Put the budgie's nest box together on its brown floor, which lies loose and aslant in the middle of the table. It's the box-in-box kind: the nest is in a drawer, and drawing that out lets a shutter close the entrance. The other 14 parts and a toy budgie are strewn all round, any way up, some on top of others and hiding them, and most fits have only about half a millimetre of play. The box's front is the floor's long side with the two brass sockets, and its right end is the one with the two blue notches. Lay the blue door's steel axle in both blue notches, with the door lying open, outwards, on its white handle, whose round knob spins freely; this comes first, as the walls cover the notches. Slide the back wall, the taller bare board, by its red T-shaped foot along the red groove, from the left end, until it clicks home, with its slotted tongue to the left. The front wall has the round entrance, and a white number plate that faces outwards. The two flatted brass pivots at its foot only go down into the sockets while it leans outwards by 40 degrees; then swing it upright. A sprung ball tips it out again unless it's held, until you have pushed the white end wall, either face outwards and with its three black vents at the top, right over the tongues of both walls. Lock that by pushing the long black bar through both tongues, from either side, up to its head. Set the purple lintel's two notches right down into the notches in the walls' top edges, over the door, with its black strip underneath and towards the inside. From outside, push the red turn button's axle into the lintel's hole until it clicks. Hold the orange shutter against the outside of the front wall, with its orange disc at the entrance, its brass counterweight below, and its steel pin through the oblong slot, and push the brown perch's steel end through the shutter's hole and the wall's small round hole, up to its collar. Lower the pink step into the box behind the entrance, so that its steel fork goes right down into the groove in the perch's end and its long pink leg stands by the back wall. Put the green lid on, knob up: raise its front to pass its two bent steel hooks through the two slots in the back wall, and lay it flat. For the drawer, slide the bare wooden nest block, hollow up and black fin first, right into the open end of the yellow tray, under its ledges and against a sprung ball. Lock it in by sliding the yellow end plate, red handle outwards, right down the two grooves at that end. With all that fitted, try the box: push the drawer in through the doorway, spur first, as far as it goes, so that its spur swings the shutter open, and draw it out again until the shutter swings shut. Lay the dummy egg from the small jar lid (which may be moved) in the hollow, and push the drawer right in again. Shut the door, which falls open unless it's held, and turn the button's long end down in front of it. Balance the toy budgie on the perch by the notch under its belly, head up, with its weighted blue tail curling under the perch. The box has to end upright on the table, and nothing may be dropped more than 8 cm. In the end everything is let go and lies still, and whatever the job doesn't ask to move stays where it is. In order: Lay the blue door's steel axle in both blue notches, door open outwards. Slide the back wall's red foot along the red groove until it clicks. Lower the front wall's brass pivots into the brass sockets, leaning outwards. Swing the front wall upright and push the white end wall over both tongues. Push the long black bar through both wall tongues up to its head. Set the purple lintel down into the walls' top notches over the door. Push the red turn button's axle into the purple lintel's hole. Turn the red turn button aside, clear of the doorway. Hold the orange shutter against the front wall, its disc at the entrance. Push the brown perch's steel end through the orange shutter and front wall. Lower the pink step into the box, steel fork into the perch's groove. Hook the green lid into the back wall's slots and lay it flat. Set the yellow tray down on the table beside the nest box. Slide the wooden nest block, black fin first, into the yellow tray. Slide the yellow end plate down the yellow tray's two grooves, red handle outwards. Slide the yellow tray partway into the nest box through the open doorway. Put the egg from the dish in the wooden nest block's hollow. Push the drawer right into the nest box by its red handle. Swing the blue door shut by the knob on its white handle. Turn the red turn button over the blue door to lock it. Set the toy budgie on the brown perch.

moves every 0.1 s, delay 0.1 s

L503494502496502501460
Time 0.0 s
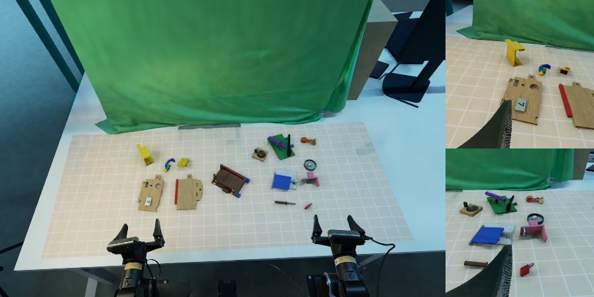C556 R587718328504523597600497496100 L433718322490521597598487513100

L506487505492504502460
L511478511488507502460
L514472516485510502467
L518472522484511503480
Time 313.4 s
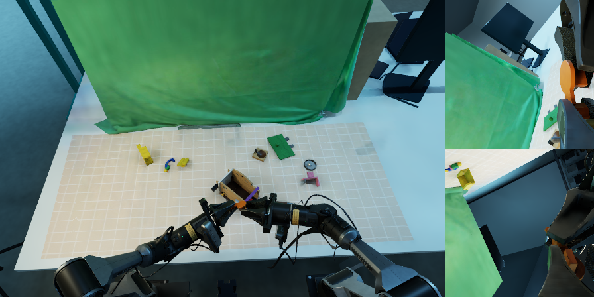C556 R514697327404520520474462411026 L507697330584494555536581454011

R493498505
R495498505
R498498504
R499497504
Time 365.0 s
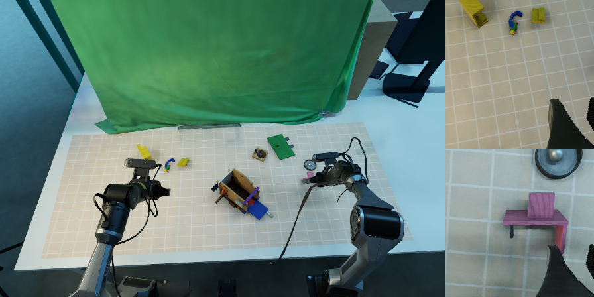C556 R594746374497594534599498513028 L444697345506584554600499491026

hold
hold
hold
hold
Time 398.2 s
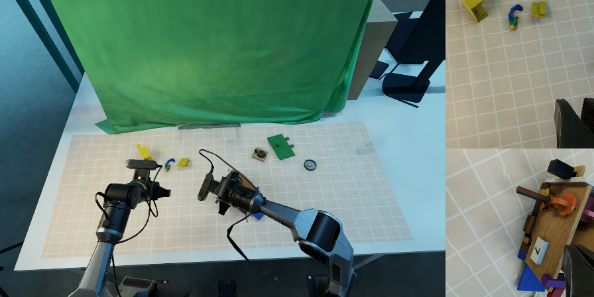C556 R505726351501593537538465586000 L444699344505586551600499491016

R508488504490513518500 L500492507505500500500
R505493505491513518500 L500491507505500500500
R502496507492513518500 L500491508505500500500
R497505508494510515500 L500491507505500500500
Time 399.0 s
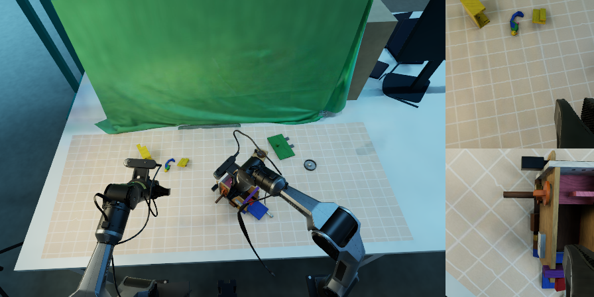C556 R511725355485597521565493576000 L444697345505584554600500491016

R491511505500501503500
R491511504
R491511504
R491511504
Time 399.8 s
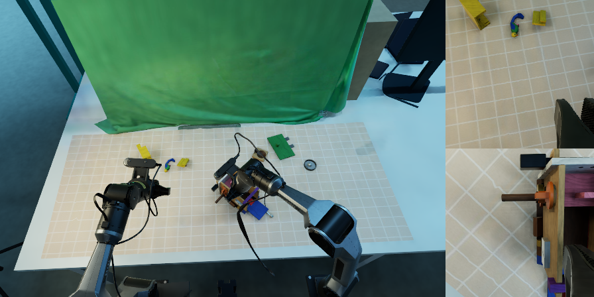C556 R511730356485597519567496574000 L444697345505584555600500491016

R492502503
R492502503
R493501502
R495501501
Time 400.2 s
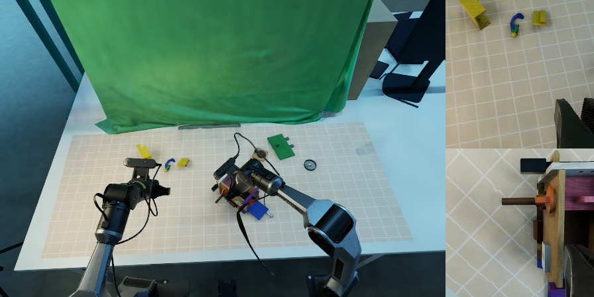C556 R510731357483597520567496574000 L444697345505584555600500491016

R497500500
hold
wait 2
R498506500499499500530
R496513499499499499530
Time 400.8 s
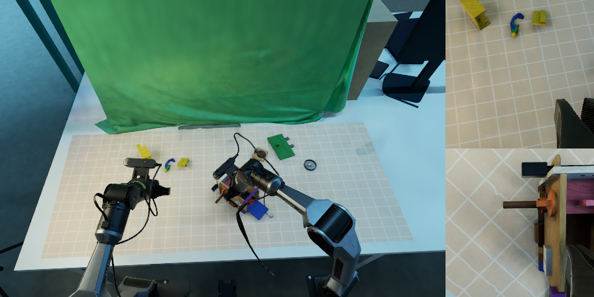C556 R509731357482596520568497574005 L444697345505584555600500491016

R495517501500499499520
R496517502
R497513501
R499511502
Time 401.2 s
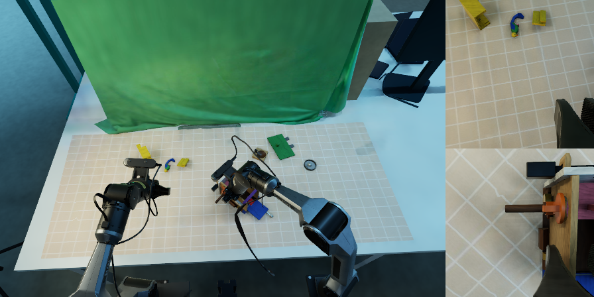C556 R508736357482596519567497574030 L444697345505584555600500491016

R499509501
R500509502
R500508501
R500509501
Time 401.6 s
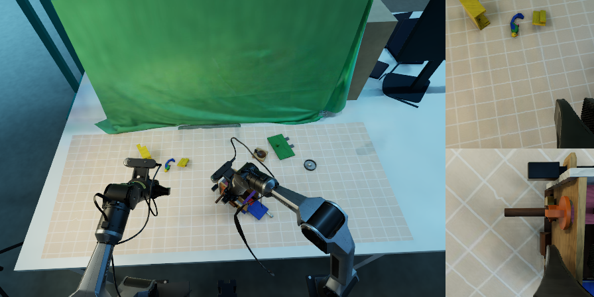C556 R507739358482596520567497574030 L444697345505584555600500491016

R500509501
R500507501
R501504501
R501502500
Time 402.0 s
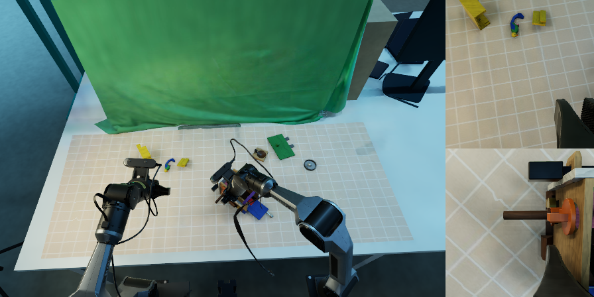C556 R507741358482596520567497574030 L444697345505584555600500491016

hold
hold
hold
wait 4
R500500500500500500471
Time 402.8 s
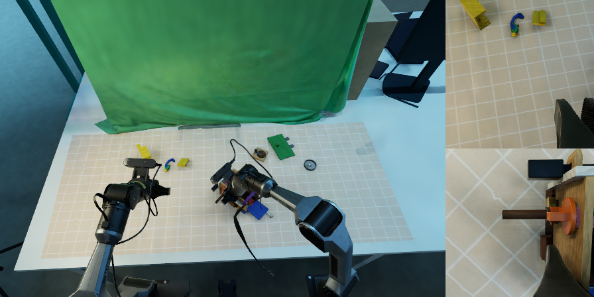C556 R507741358483597520567497574030 L444697345505584555600500491016

R500500500500500500471
R500500500500500500485
R500500500500500500495
R500500500500500500495
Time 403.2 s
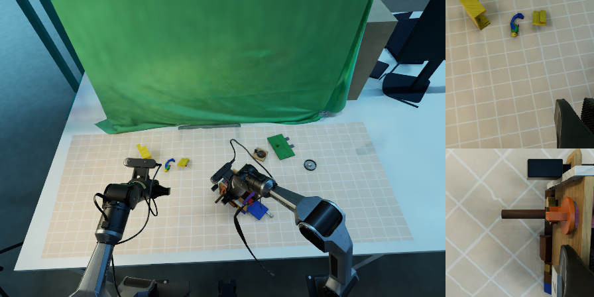C556 R507741358483596520567497574006 L444697345505584555600500491016

R500500500500500500495
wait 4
R500500499500497500495
R500499498500493500495
R499499496500488499495
R497499494500483499495
R496499493500480499495
R496499493500479499495
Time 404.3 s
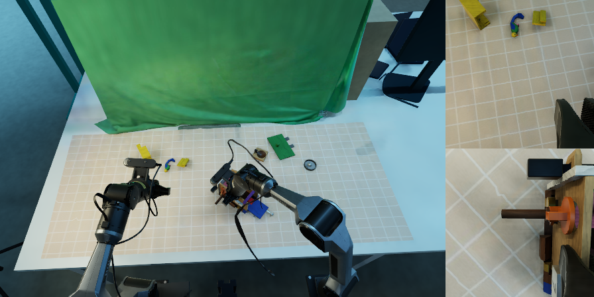C556 R506741358481596518559496580006 L444697345505584555600500491016

R497500494500482500495
R498501495500484499495
R499501496499489499495
R500501497499494500495
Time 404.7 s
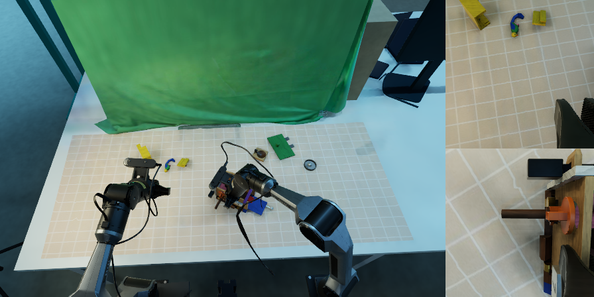C556 R505741356478596515545496589006 L444697345505584555600500491016

R500501498499496500495
hold
hold
hold
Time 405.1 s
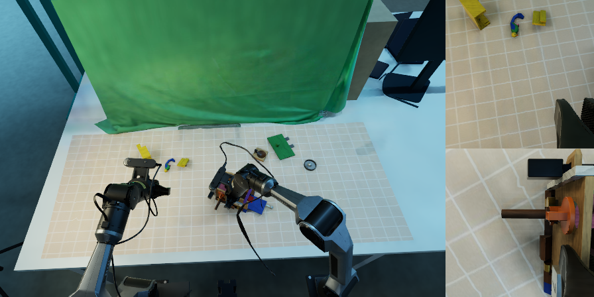C556 R505741356477596514542496591006 L444697345505584555600500491016

hold
hold
hold
R501501500500500499519
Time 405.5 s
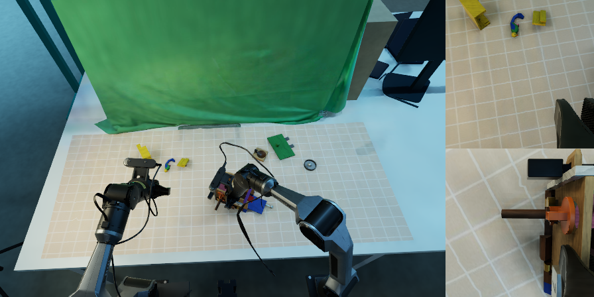C556 R505741355477596514541497591006 L444697345505584555600500491016

R501501500500500499519
R501500500500501499513
R500498500
R500497501
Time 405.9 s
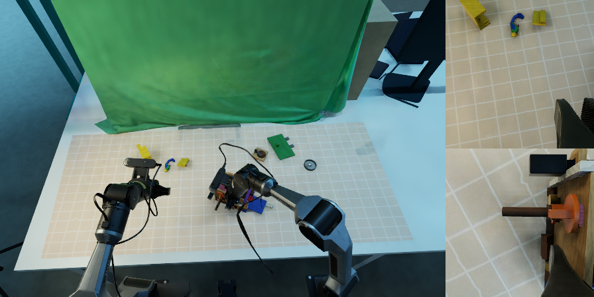C556 R505742355478597513540497592024 L444697345505584555600500491016

R500497501
R500497501
R500497501
R500498501
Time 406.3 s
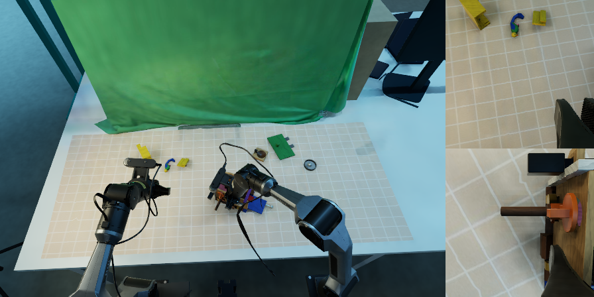C556 R505742355478597513541497591024 L444697345505584555600500491016

R500498501
R499498501
R499498500
hold
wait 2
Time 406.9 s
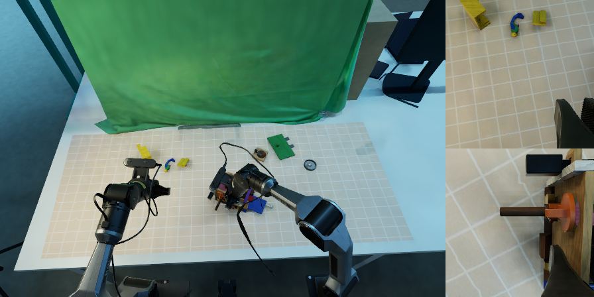C556 R505742355478597513541497591024 L444697345505584555600500491016

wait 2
R502492499
R505484498499499500500
R507474498
R507470498
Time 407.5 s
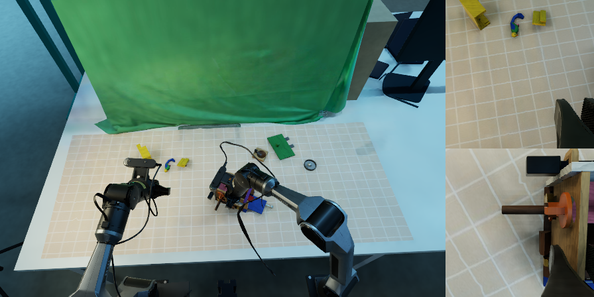C556 R506739355478597513541497591024 L444697345505584555600500491016

R511466503501503501500
R515465507502507501500
R520469515503514500500
R525475522504519499500
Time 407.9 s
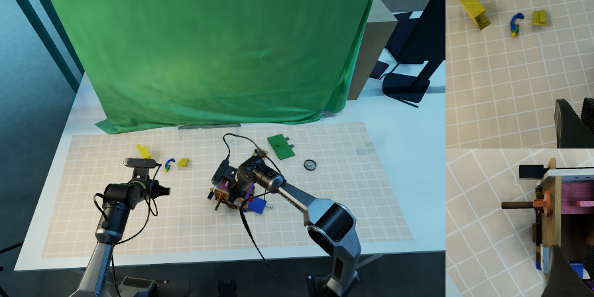C556 R508727356477596516544496590024 L444697345505584555600500491016

R527485527504523499500
R528491529504524498500
R527496530504525499500
R527499530505525499500
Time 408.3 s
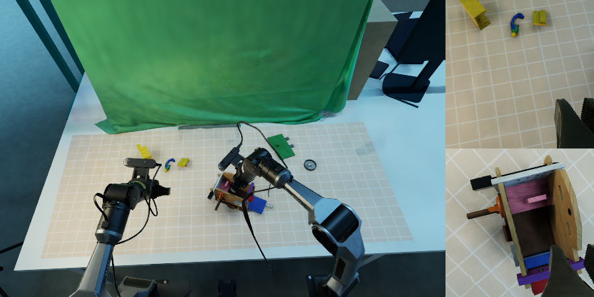C556 R515721364483595526564491576024 L444697345505584555600500491016

R527503530505525499500
R526506531505525500500
R526507532506525501500
R526507533507525501500
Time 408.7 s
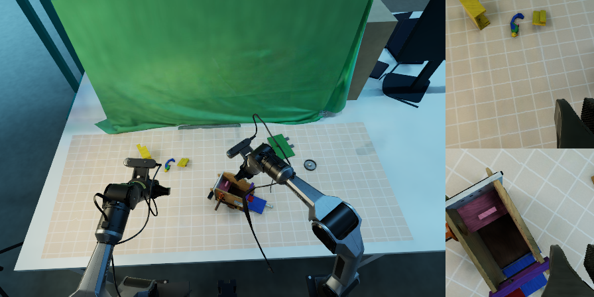C556 R523721373492593535582486556024 L444697345505584555600500491016

R526507533508525502500
R526508533508524502500
R526509532509524502500
R526509531509523503500
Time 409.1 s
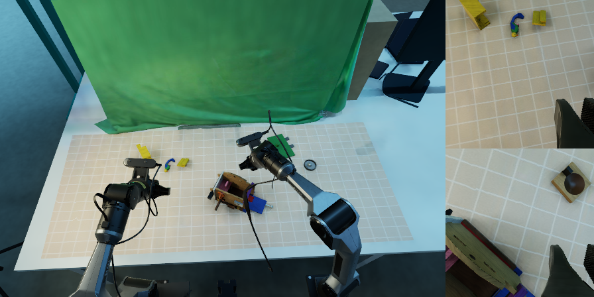C556 R530722382500591542593484533024 L444697345505584555600500491016

R527510531510523504500
R527511531510523504500
R528513531511522504500
R529516530510522504500
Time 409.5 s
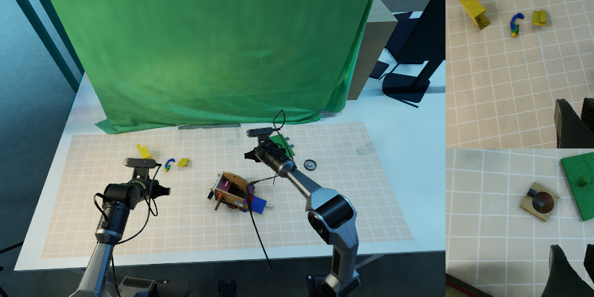C556 R538724393510585551599487503024 L444697345505584555600500491016

R529518531511521505500
R530521531511521506500
R528526531510519506500
R526529530509516506500
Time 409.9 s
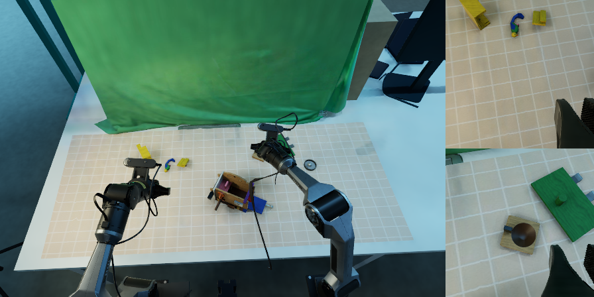C556 R546728403518579558597494477024 L444697345505584555600500491016

R521527525507512505500
R516525521505508504500
R512522517503506502500
R510520515502504502500
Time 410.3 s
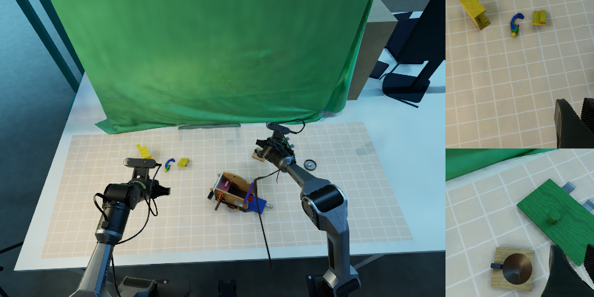C556 R552736411522576561593502464024 L444697345505584555600500491016

R509517513502503501500
R507513510
R506512508
R505511507
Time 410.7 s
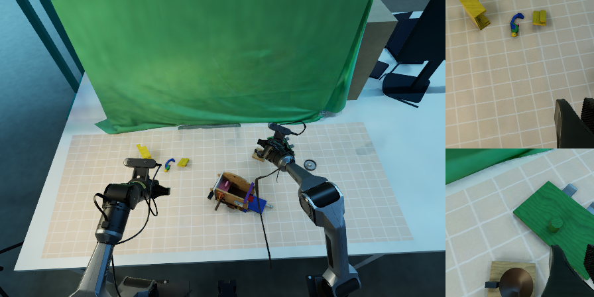C556 R554740414523575562592504461024 L444697345505584555600500491016

R505511507
R506511507
R506512507500501500500
R505510506
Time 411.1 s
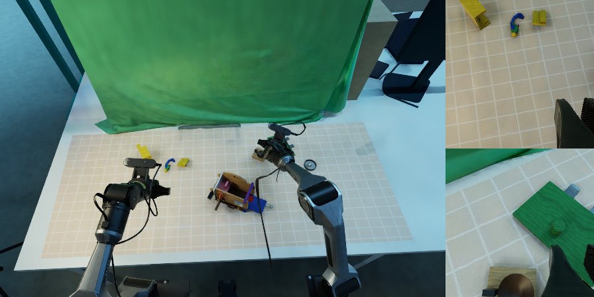C556 R555743415523575562592504460024 L444697345505584555600500491016

R504508505
R503506503
R503504503
R503504502
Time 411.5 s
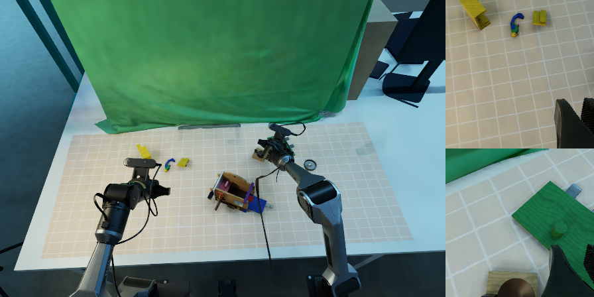C556 R555744416524575562591504460024 L444697345505584555600500491016

R504504502
R503504502
R502503501
hold
hold
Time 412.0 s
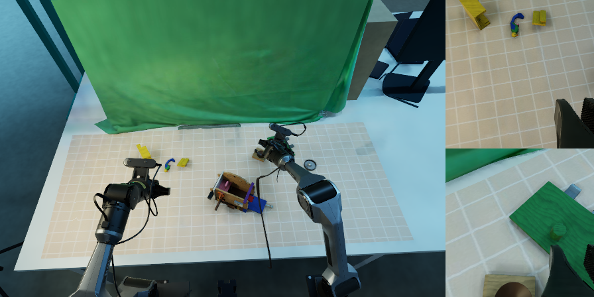C556 R556745417524575562591504460024 L444697345505584555600500491016

hold
R501505505
R503511510
R504515512
R504515511
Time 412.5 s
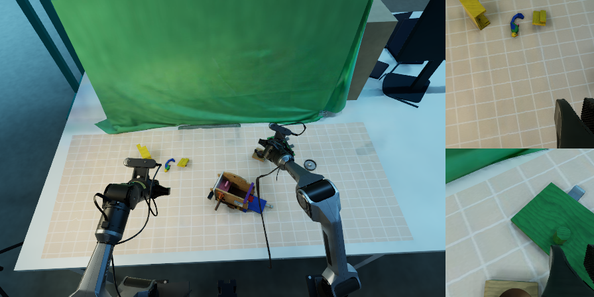C556 R556747418524575562591505460024 L444697345505584555600500491016

R503510508
R502507507
R502506507
R502506506
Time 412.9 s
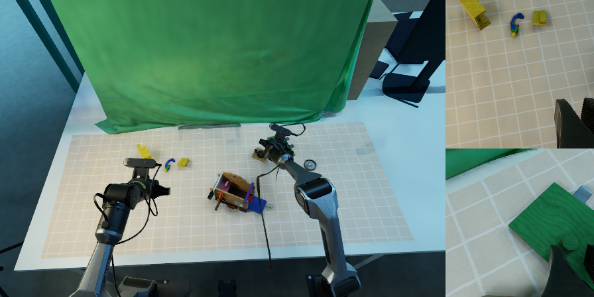C556 R557751422524575562591505459024 L444697345505584555600500491016

R502505505
R502505505
R502505506
R501504504
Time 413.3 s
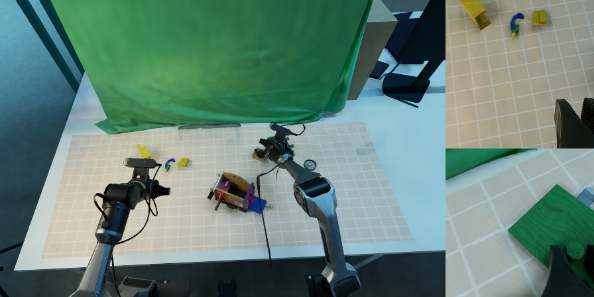C556 R558753423524575562591505459024 L444697345505584555600500491016

R501503502
hold
hold
hold
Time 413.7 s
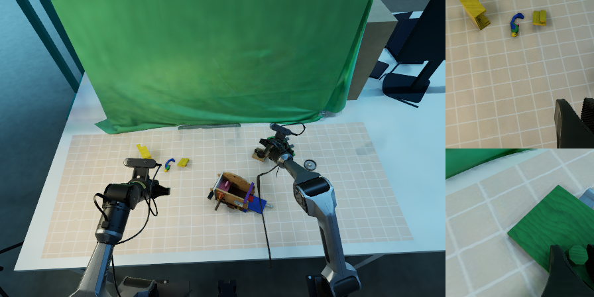C556 R558754424524575562591504459024 L444697345505584555600500491016

hold
R499499500500499501477
R499500500500500501477
R500500500500500501487
R500500499500500501487
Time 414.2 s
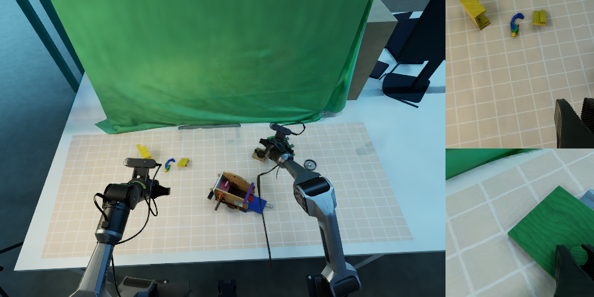C556 R558754424523575562592505460014 L444697345505584555600500491016

R500500499500500500487
hold
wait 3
R500500499500500500517
R500500499500500500517
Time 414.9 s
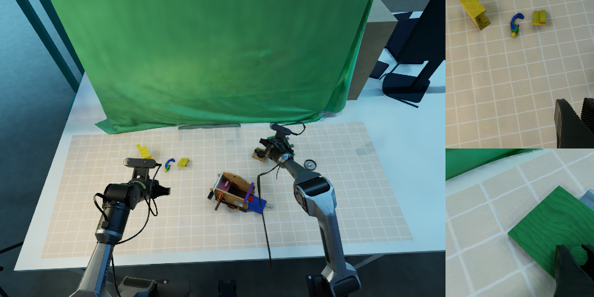C556 R558754424523575562592505460015 L444697345505584555600500491016

R500500499500500500513
hold
R499498501
R499498501
R499498501
R499498501
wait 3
R497494496
R495490491
